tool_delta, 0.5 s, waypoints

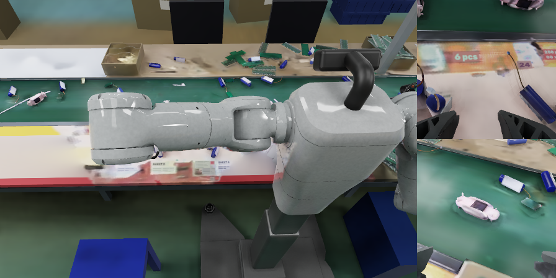R 699 738 783, -29 57 77, 93 -2 37, 79. L -121 760 645, 23 76 60, 97 -20 -12, 29. Camera 886, 0 78 63, 100 0 0

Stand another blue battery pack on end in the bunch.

L510574572513460457499
